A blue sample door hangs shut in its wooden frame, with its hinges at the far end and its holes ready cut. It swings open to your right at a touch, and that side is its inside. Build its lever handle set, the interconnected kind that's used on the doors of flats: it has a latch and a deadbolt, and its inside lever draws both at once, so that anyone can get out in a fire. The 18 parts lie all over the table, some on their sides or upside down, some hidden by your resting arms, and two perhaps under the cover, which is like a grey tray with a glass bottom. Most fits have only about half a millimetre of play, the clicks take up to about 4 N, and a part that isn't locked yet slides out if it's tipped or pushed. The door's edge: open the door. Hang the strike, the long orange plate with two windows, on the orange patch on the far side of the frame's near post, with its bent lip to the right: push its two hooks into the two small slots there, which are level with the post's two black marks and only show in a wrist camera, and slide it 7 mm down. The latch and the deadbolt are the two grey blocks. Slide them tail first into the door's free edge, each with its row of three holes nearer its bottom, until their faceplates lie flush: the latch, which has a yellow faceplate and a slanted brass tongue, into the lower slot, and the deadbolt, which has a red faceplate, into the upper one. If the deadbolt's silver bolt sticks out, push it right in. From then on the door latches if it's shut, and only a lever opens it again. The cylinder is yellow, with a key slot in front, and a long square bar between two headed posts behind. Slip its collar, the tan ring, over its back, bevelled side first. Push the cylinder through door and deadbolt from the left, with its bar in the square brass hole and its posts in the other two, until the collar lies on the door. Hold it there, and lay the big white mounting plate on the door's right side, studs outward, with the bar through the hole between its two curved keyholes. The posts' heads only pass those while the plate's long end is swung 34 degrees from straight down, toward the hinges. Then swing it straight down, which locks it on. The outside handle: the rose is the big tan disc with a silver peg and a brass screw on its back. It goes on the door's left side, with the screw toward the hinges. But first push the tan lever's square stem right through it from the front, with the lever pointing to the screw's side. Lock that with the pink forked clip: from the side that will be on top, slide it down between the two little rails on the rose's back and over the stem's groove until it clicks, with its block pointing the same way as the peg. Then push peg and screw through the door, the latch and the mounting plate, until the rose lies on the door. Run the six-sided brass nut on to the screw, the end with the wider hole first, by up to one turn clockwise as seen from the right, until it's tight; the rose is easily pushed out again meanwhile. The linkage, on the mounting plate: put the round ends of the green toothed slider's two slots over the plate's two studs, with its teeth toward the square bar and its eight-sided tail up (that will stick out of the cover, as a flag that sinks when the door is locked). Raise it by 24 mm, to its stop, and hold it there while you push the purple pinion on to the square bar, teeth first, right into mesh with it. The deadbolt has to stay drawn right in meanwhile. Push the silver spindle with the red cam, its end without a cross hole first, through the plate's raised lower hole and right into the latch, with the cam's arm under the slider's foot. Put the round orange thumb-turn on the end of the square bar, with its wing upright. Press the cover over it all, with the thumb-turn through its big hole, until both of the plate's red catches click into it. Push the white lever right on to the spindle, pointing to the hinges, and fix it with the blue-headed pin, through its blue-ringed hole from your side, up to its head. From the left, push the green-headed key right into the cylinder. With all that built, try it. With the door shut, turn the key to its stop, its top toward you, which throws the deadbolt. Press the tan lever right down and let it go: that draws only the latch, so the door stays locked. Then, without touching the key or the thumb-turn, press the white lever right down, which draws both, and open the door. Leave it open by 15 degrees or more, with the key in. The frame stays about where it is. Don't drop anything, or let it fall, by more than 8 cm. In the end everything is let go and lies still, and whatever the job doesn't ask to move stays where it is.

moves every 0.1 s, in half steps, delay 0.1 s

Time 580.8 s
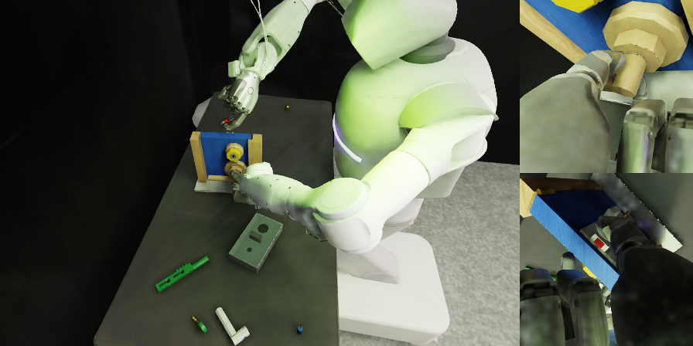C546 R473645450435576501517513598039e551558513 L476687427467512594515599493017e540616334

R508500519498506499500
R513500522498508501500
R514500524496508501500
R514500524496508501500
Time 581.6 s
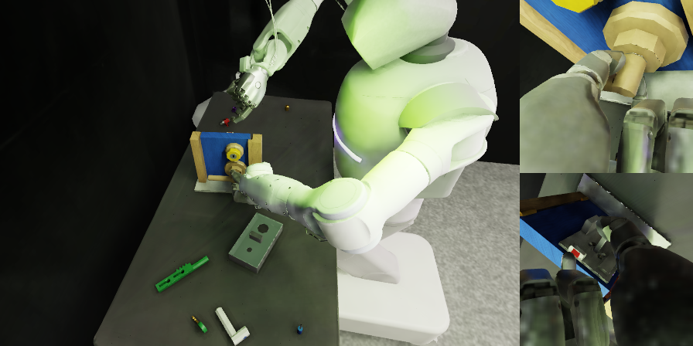C546 R478646459435576505527517595039e557557521 L476687427467512594515599493017e540616334

R511502521498508501500
R512502524498508499500e514492508
R514502524498508499500e516494510
R515502523498508501500
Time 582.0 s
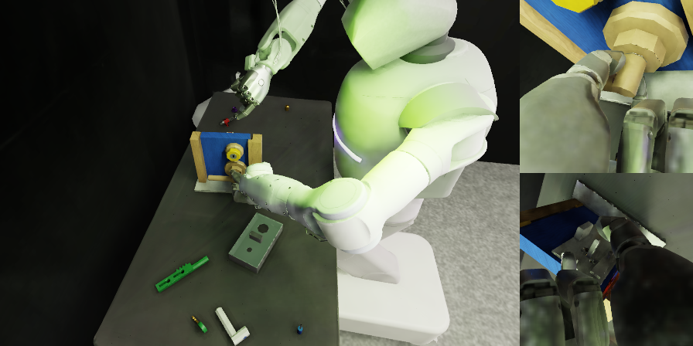C546 R481646464436576507533520592039e561557524 L476687427467512594515599493017e540616334

R512504524496510501500
R512504524496510499500
R514504524498508499500
R511502520498506499500
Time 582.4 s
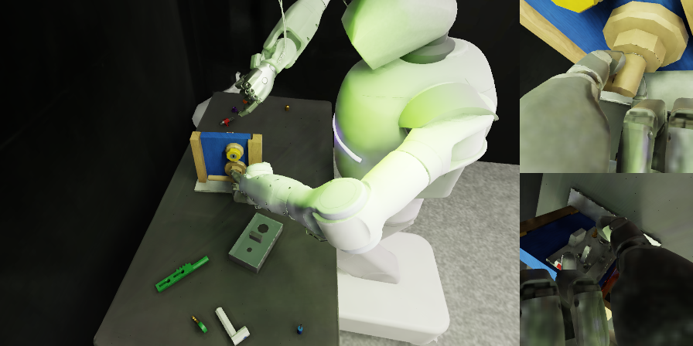C546 R484647468436576509539521590039e564557527 L476687427467512594515599493017e540616334

R511504520498508499500
R513506522496510499500
R512506524496508499500
R512506524498508499500
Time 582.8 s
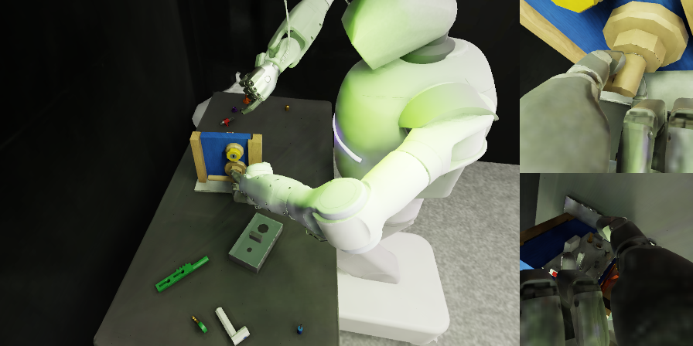C546 R487648473438577512545523586039e568558530 L476687427467512594515599493017e540616334

R514504524498510499500
R514504524496510499500
R512506524496510499500
R508504517498506499500
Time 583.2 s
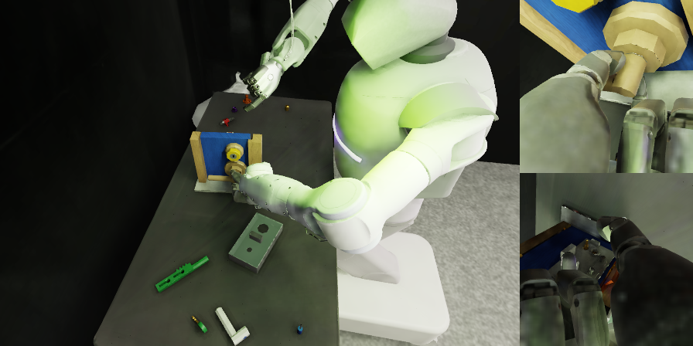C546 R490649478439578514551525582039e572560534 L476687427467512594515599493017e540616334

R510504517498506499500e518516519
R513508522498508499500e522520525
R512508524498510499500
R513508522498510499500
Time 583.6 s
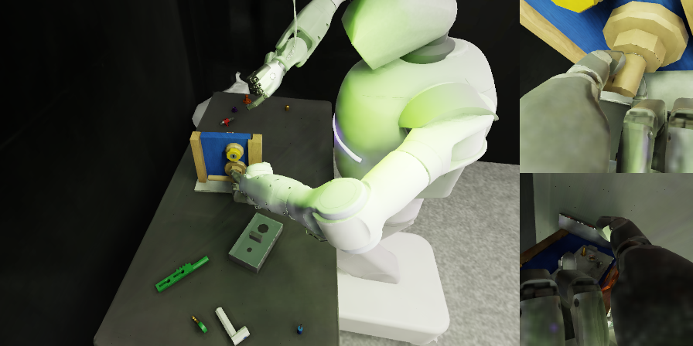C546 R492650483441579516556526579039e576562538 L476687427467512594515599493017e540616334

R513508522496508499500
R514508524496508499500
R514506524499510498500
R507504514500506500500
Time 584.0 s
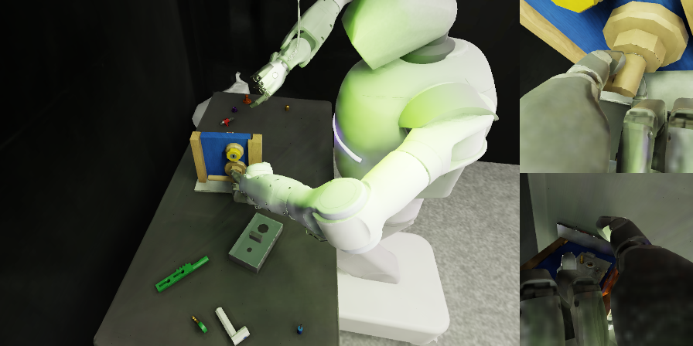C546 R495652488443580519561527574039e580565541 L476687427467512594515599493017e540616334

R507504514498506499500e517518515
R511508520497508497500e524522519
R513510522497510497500
R515510523498510499500
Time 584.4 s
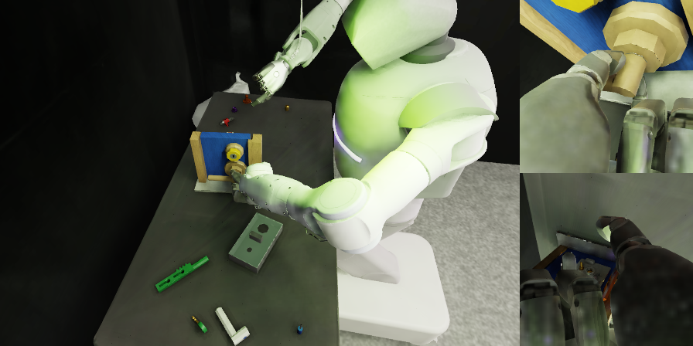C546 R497654491445581521566527570039e584567543 L476687427467512594515599493017e540616334

R512508524498508499500
R512508524498508499500
R513508522496510499500
R507504512498506499500e500482492
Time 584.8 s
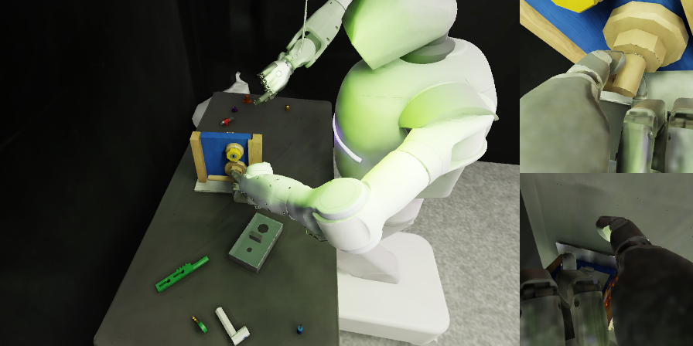C546 R500655496447582523570527566039e588569545 L476687427467512594515599493017e540616334

R507504512499506498500e491470485
R511508520499508498500
R513510522498508499500
R513510522498508499500e477450469
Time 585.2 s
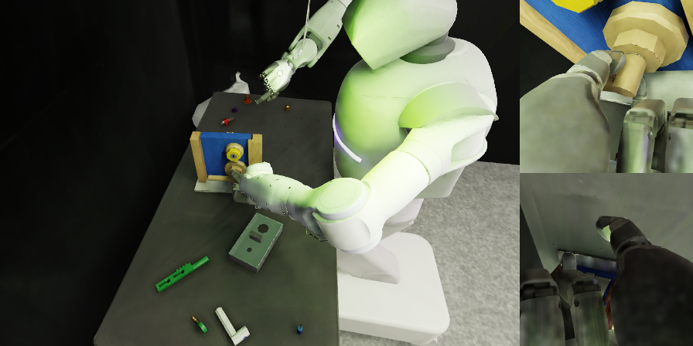C546 R502657499450583524574527561039e589566544 L476687427467512594515599493017e540616334

R512510524499510498500e474450464
R512510524499510498500
R513510522499508498500
R513510520497510497500e481474476
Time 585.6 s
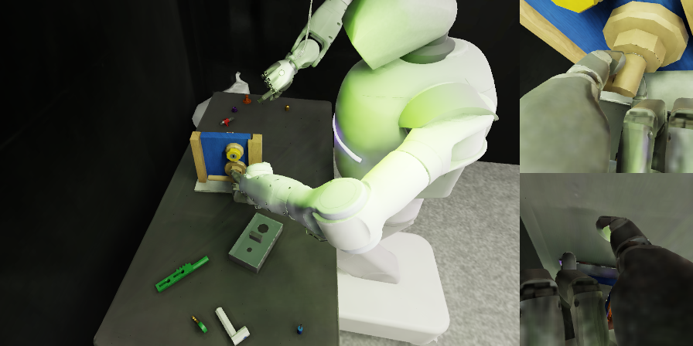C546 R505659505453584527579527555039e585558539 L476687427467512594515599493017e540616334

R513510522497510497500e478472473
R513512522499508498500
R513512522499510498500
R513512522499510498500e480484480
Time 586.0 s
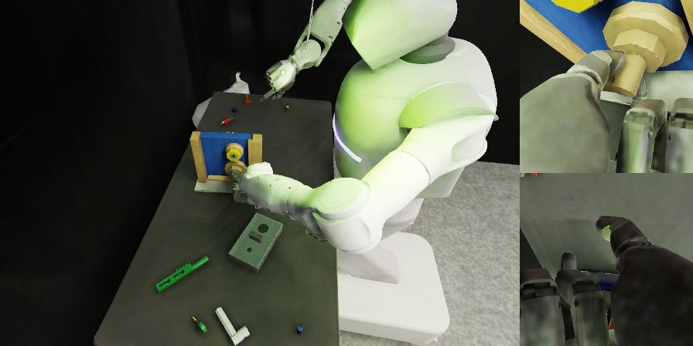C546 R507662509456585528583527549039e582554535 L476687427467512594515599493017e540616334

R512510524499510498500e472478472
R513510522499508498500
R513512522499508498500
R513512522499510498500e481494485
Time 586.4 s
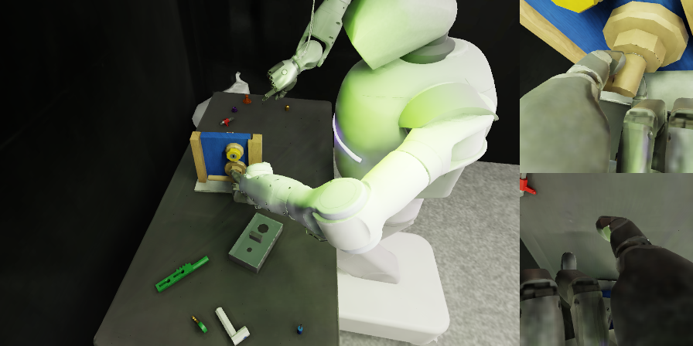C546 R510664514460587530587526542039e579552532 L476687427467512594515599493017e540616334

R511512521497512497500e476490481
R513514522499510498500
R513514522499510498500
R513512522499508498500e484498490
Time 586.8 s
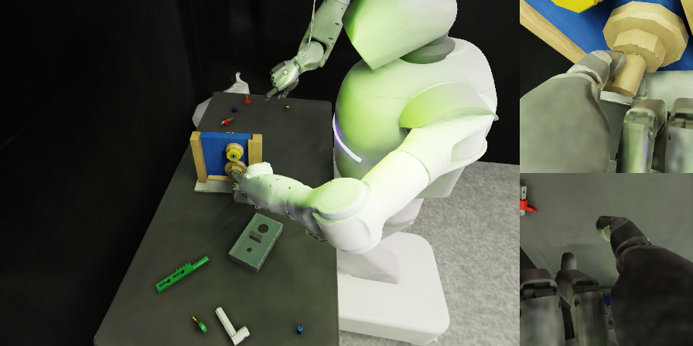C546 R513667519464588531590525535039e577551530 L476687427467512594515599493017e540616334

R511512520499508498500e479496486
R511512520499510498500
R513514520499510498500
R513514522499510498500
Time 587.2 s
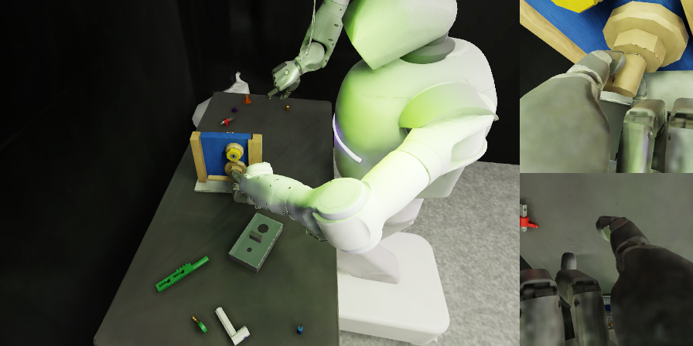C546 R515669523468589533593523528039e574552529 L476687427467512594515599493017e540616334

R511514521499510498500e483502493
R511514521499510498500e480502490
R513514522499510498500
R511514520499508498500
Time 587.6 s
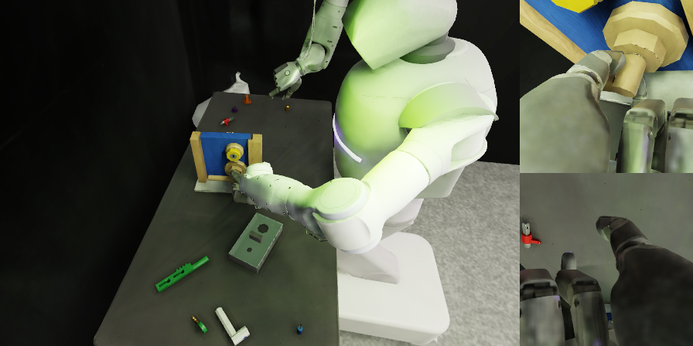C546 R518672527472590534595522521039e572553529 L476687427467512594515599493017e540616334

R512514518499508498500
R511516520499510498500e486506496
R511516520499512496500e483506495
R511516520499510496500
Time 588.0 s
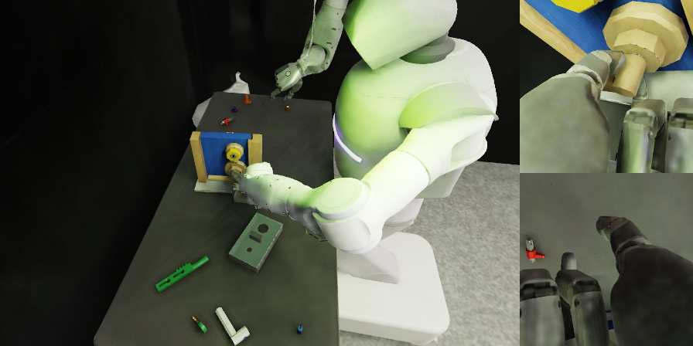C546 R520675532476591535597520514039e571555530 L476687427467512594515599493017e540616334

R511516521499510498500
R513516522499510498500
R510514517499508498500
R510514515499508498500
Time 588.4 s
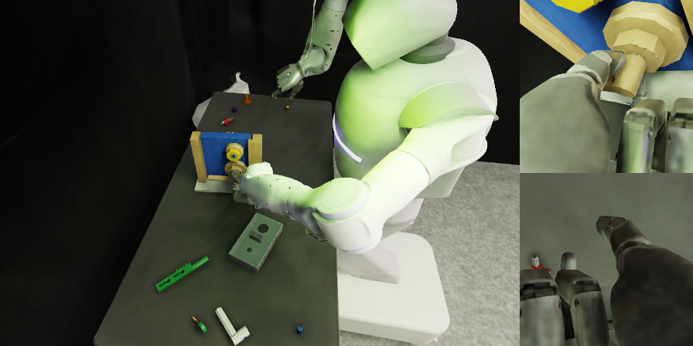C546 R522678536481591536598518507039e570557531 L476687427467512594515599493017e540616334

R512516518499510496500e488510499
R513518520499510496500e486510498
R511518520499510496500
R511518520499510496500
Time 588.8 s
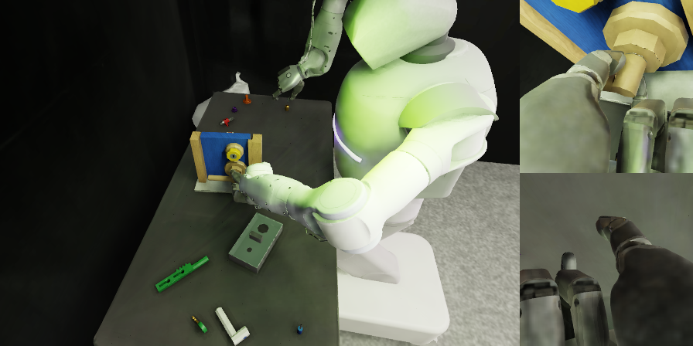C546 R524682540486592536599516500039e569559532 L476687427467512594515599493017e540616334

R511518520499510498500
R510514517499508498500
R509514515499508498500
R509514515499508496500
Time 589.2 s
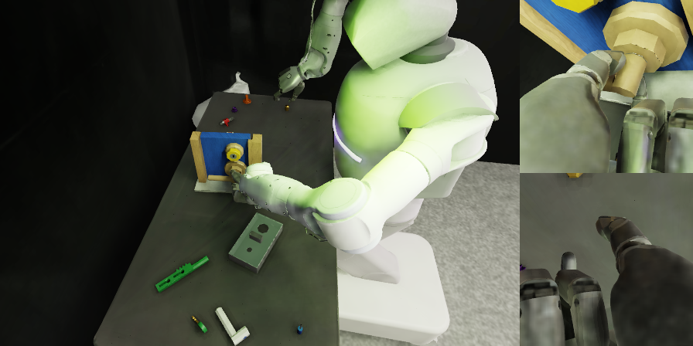C546 R526685543489593536599514494039e569561533 L476687427467512594515599493017e540616334

R509514515499508496500
R509512515501508498500
R509512513501506498500
R508510510501506498500
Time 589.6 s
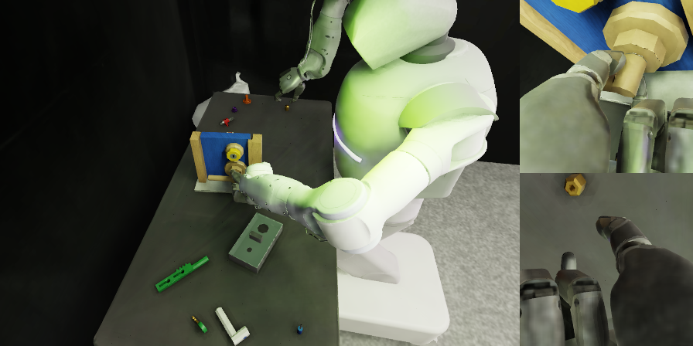C546 R528687546494593536599511488039e569563535 L476687427467512594515599493017e540616334

R506510510
R504508509498504499500
R504508507499504498500
R505506505e494502498
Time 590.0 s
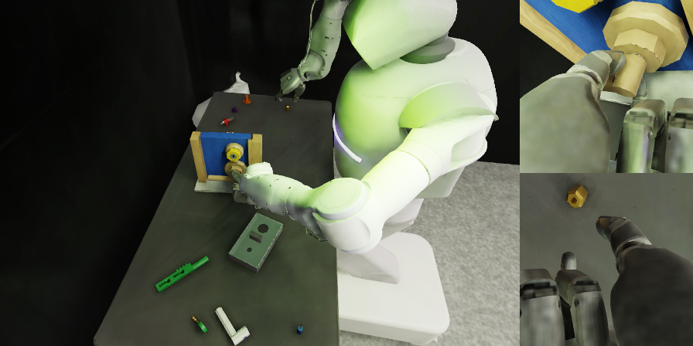C546 R529689549496593536598510484039e570565536 L476687427467512594515599493017e540616334

R505504505500504500500
R502504507
R502506507501504498500
R503506505
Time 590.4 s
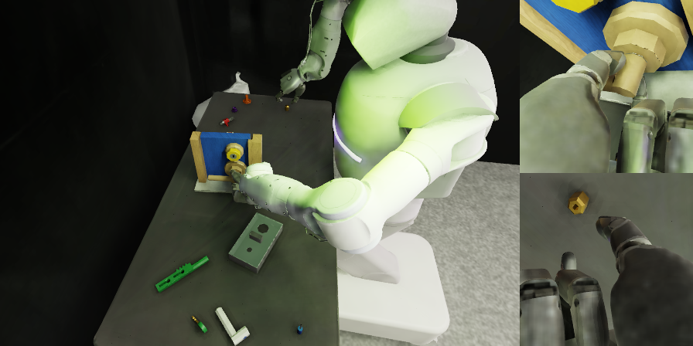C546 R530690550498593536598510481039e569565536 L476687427467512594515599493017e540616334

R505504505
R505504505498502499500
R503504505
R503504505500504500500
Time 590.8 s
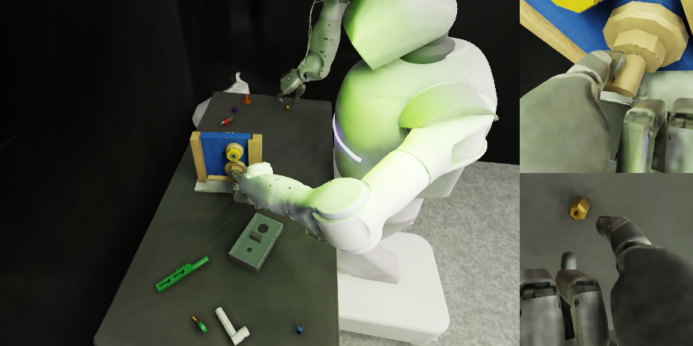C546 R530691551499593536598509480039e569566537 L476687427467512594515599493017e540616334

R503506505
R503506505501502498500
R505504505501502498500
R505504505499504498500
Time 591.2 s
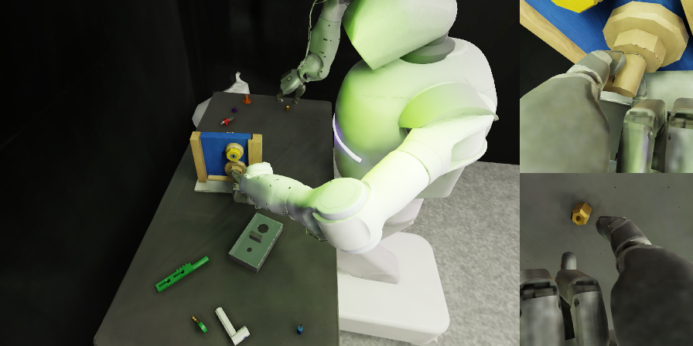C546 R531692552500593536597508478039e570567537 L476687427467512594515599493017e540616334

R503504503
hold
hold
hold
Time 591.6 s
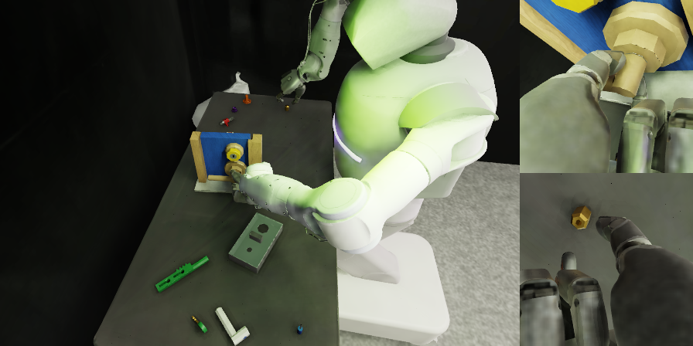C546 R531693553502594535597507476039e570568538 L476687427467512594515599493017e540616334

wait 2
R501512504502502501500
R500522508
R502516507500502500500
R502516507500504500500
R500522508499506502500
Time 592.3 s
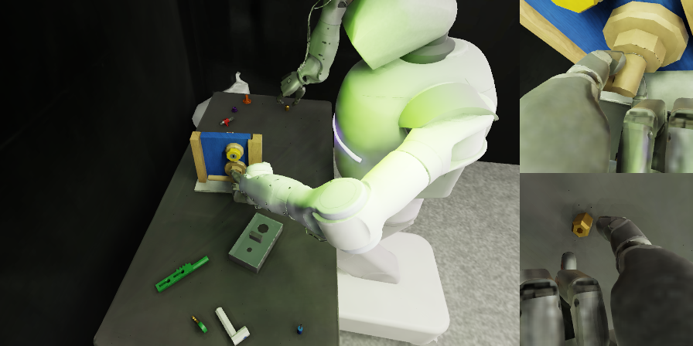C546 R531696554502593536596508475039e570571539 L476687427467512594515599493017e540616334

R502518507
R502516507
R500518506502504501500
R501516504
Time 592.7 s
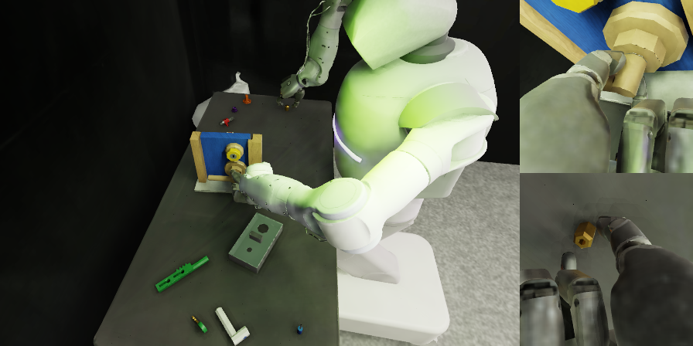C546 R532700556502593536596509472039e570574540 L476687427467512594515599493017e540616334

R501508502500502500462
R501502502500500500462
R500500500500500500488
R500500500500500500488
